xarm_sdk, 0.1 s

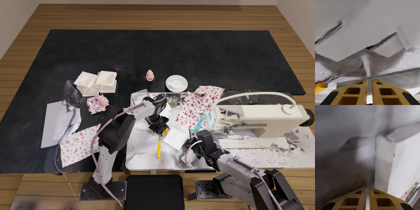R 217 -144 13, 48 40 -78, 45 65 61, 1. L 283 -26 17, -28 -41 -87, 70 -71 12, 3. Camera -83 30 889, 53 -2 -85, -1 -100 1
right.set_servo_cartesian([216.7, -144.2, 12.5, 141.9, 7.9, 139.4])
right.set_gripper_position(13)
left.set_servo_cartesian([282.5, -25.6, 17.4, 172.4, 28.8, 40.8])
left.set_gripper_position(27)

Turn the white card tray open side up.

right.set_servo_cartesian([224.0, -136.0, 16.2, 141.3, 8.0, 139.5])
right.set_gripper_position(14)
left.set_servo_cartesian([273.7, -36.6, 21.0, 172.2, 30.5, 40.3])
left.set_gripper_position(24)
